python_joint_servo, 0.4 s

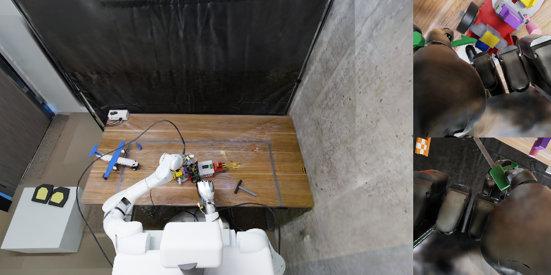R joints -71 -35 -54 -120 -79 -48 -32, 411 -5 151, 80 25 -55, -59 16 -79, 14, tips -24 -150 235, -24 -171 237, -7 -144 142, 13 -146 138, 32 -150 128. L joints 22 40 52 -125 37 39 -67, 451 15 135, -38 -15 -91, 92 -10 -37, 27, tips -32 151 231, -33 185 232, -12 152 144, 5 158 133, 24 162 123. Camera -106 -29 1373, 55 -2 -83, -2 -100 2
right.servo_j([-1.236, -0.603, -0.944, -2.088, -1.381, -0.834, -0.567])
right.gripper.move(0.014)
right.move_thumb(-0.024, -0.150, 0.235)
right.move_index(-0.024, -0.171, 0.237)
right.move_middle(-0.007, -0.144, 0.142)
right.move_ring(0.013, -0.146, 0.138)
right.move_little(0.032, -0.150, 0.128)
left.servo_j([0.380, 0.692, 0.902, -2.175, 0.644, 0.680, -1.175])
left.gripper.move(0.027)
left.move_thumb(-0.032, 0.151, 0.231)
left.move_index(-0.033, 0.185, 0.232)
left.move_middle(-0.012, 0.152, 0.144)
left.move_ring(0.005, 0.158, 0.133)
left.move_little(0.024, 0.162, 0.123)

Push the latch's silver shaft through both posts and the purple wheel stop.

right.gripper.move(0.000)
left.servo_j([0.337, 0.775, 0.821, -2.174, 0.416, 0.709, -1.107])
left.gripper.move(0.030)
left.move_index(-0.033, 0.184, 0.232)
